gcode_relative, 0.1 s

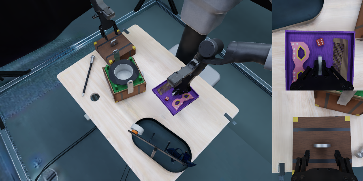R 352 -286 119, 4 50 -87, 100 -9 0, 57. L 354 183 128, 42 -4 -91, -11 -99 0, 7. Camera 731 332 879, -30 -33 -90, -74 67 0

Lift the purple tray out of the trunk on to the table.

T1 G91 G1 X0.0 Y0.0 Z0.0 A0.0 B0.0 C0.0 S58.4
T2 G91 G1 X-0.6 Y6.2 Z-2.6 A-0.1 B0.1 C0.4 S0.0
